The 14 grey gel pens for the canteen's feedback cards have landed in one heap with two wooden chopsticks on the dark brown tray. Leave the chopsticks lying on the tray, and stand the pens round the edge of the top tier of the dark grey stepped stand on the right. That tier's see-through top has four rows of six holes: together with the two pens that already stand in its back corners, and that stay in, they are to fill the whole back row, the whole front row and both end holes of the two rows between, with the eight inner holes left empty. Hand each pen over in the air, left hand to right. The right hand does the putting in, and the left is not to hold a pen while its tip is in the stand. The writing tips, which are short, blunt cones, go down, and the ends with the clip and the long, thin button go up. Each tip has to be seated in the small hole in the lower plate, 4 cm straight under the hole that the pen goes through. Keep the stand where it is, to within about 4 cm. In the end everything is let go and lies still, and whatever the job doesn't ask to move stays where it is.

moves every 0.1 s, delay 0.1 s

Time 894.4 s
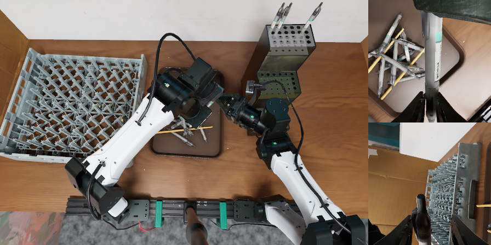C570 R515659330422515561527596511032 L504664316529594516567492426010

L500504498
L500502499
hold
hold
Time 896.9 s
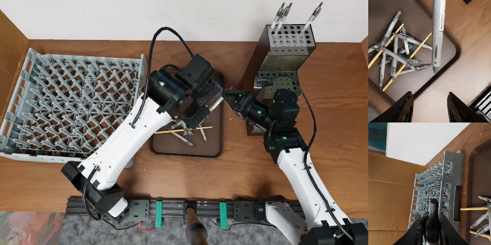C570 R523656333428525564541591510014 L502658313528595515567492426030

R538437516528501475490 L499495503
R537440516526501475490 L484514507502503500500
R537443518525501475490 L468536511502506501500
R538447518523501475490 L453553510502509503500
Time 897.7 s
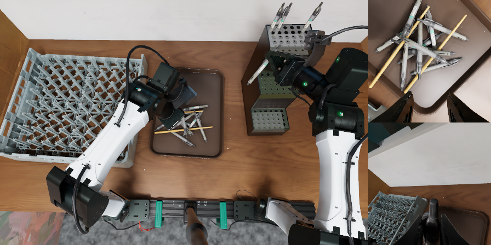C570 R550624345446526580579549537014 L484677321527594518562497422030

R538449516520502474490 L455557503502516502500
R536452517519502475490 L472538498500513501500
R536454519519502476490 L488519494499510500500
R527472531515502481490 L500508495499507498500
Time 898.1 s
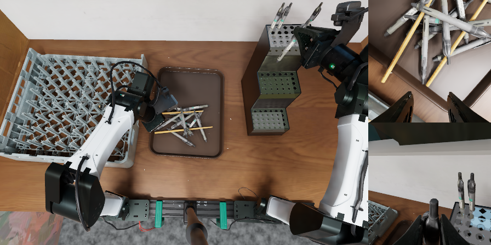C570 R562609352456522587589520541014 L470692324526595518554501416030

R519488542510501486490 L502507494499504498500
R511505552505501492490 L501508494498502498500
R506512556503501496490 L501508494
R501510547502501498490 L500505495
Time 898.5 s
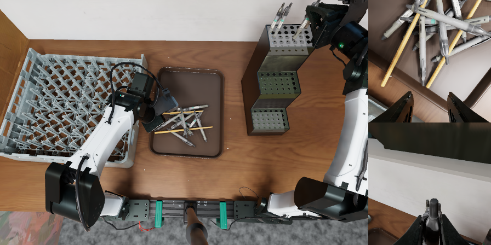C570 R569608366459519589591504541014 L471693323528595517550501413030

R500505538 L500503498
R500495521503501499490 L500502499
R500488509504501499490
R500486502504501499490
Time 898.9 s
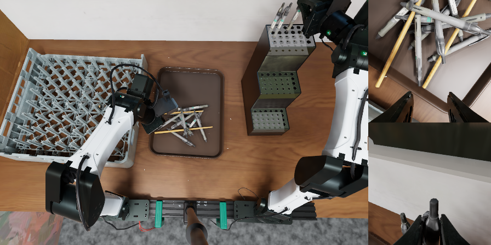C570 R569614378459521589591504541014 L471694322529594515550499413030

R499486501503501499490
R499488500
R498488500
R499494500
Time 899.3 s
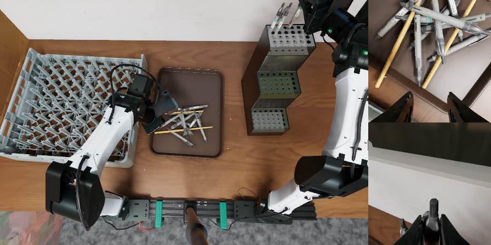C570 R569611378460519590591501541014 L471694322529594515550499413030

hold
hold
R500502501
hold
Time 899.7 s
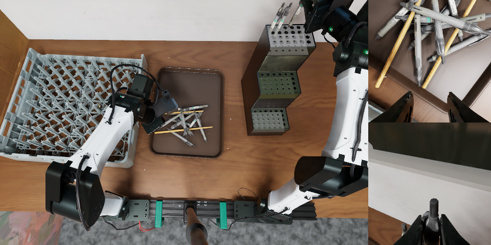C570 R569610378460518590591501540014 L471694322529594515550499413030

hold
hold
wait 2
R500501503501500501490 L505502503498492501500
R501502506502500502490 L510505506496483502500
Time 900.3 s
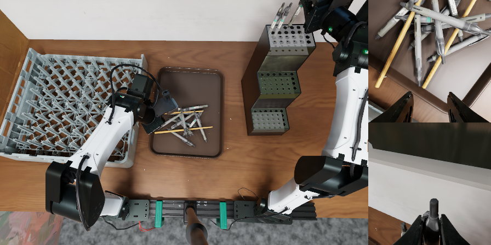C570 R569611378460519590591501540014 L471694322529594516550499414030

R501504507 L514507509494475503500
R500509507 L517508510492471503500
R500513506498500502490 L517504515494469503500
R500514505497500502490 L517501518495468503500
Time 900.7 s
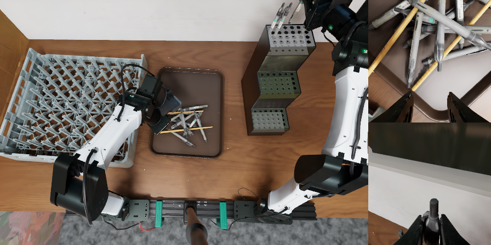C570 R569609380460516590591500540014 L474697322524596513568494427030

R501515504497500502490 L518501517495468504500
R501517503 L518502516494467504500
R501519503497500502490 L517502515494467504500
R501521502497500502490 L517503515495467504500
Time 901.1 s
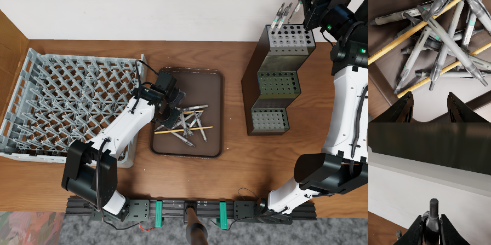C570 R569611381460516590591500541014 L481699326517598512586491450030

R500515501 L517503514495468504500
R500511499 L517503514495468504500
R500506498 L518503514495468504495
R500506498 L518504514495468504495
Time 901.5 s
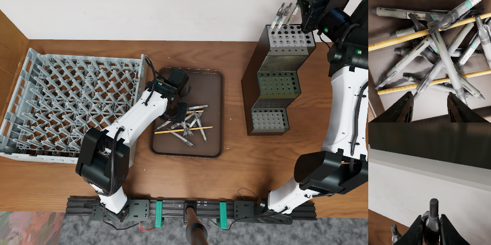C570 R569614381460517590591501541014 L486701329511599508598491480029

R500506498 L518505513495469504500
R500506498 L518506513496470505500
R500503497 L514513511498478504500
R499498497 L510520509500485503500
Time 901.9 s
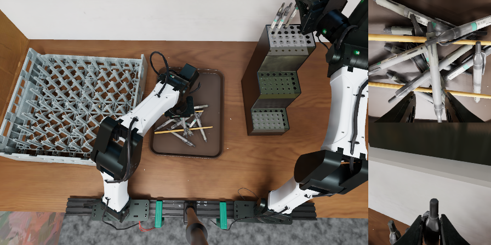C570 R570616382460518590591502540014 L491704332506600503599494510025

R500495497 L505515505500491503500
R500494496 L503509503500496504500
R499494496 L501506501500498504500
R500495497 L502505501501500504500
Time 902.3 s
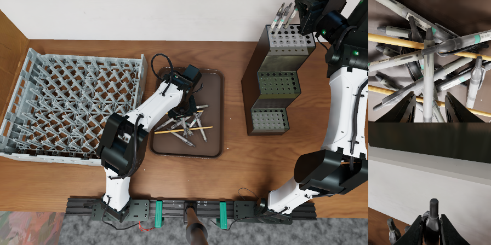C570 R570616382460518590591503540014 L492707333506600502598494520025

R500497499 L502504501501500503500
L502504501501501503500
L501503501
L501501502
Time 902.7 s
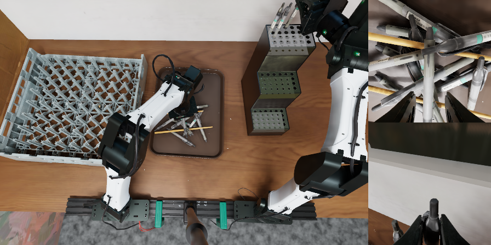C570 R569615381460517590591502540014 L492708333504600502598496520025

L501499503
L501498503
L502498502
L502498502
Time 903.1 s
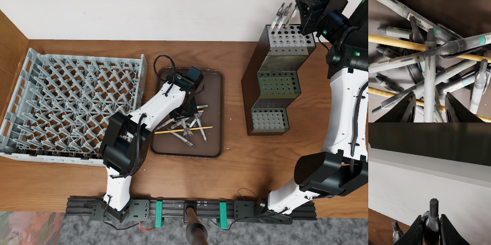C570 R569615381460517590591502540014 L492709333502600503598497520025

L501498501
hold
hold
hold
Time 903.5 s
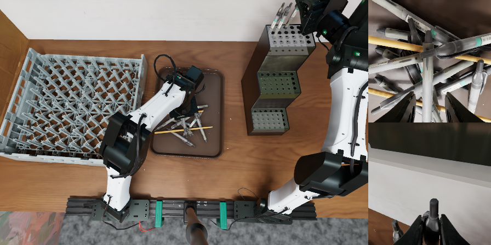C570 R569615381460517590591502540014 L492709334503600503598497520025

L501505499499500501500
R501502501 L502510499
R501504501 L501514498497500502500
R500506502 L500515497497500502500
R501510503 L499514498497500502500
R501512503 L499512497497500502500
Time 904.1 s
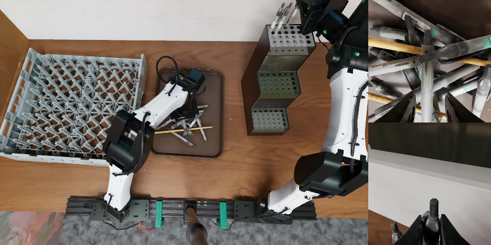C570 R569615381460516590591502540014 L493713333501600500598499519025

R500511502500499498490 L499510498
R500510502501499495490 L499508498
R500508501500499496490 L500505499
R500507501500500496490 L499505498
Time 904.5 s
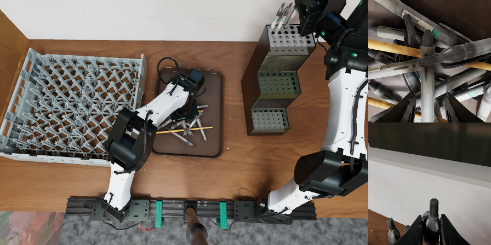C570 R570617382460516590591500541014 L492715333500600499598501519025

R500507500498500502490 L499505497
R500507500496501506490 L499505497
R499508500496501506490 L499505497
R500508500496501505490 L499505497
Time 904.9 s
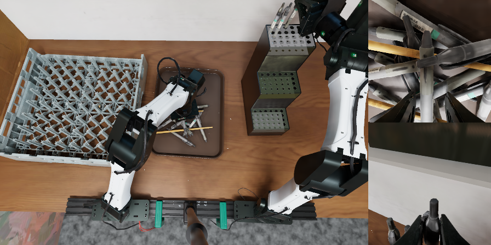C570 R570617382460516590591502540014 L492715333500600499598500519025

R499510499498500501490 L498505497
R499511498499499498490 L498504496
R499513498 L498504496
R499515499 L498504496
